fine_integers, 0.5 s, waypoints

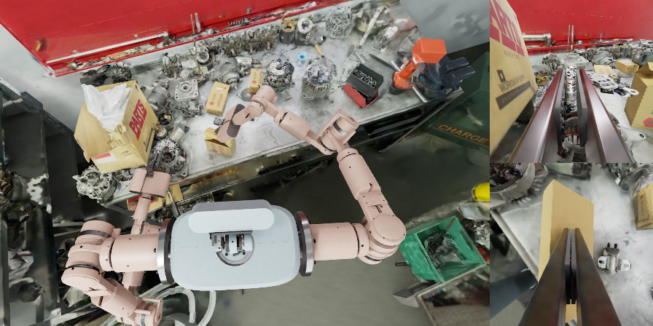R 510 67 179, 19 47 -86, 93 -37 1, 0. L 411 320 192, 98 -21 -3, -21 -98 0, 7. Camera -29 -20 1253, 34 -2 -94, -6 -100 0
50971,6681,17860,-23047,-15604,-6316,0,41144,32046,19222,21446,-2311,20730,722

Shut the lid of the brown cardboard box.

50165,6974,15097,-23086,-15573,-6227,0,41145,32054,19211,21446,-2310,20729,0
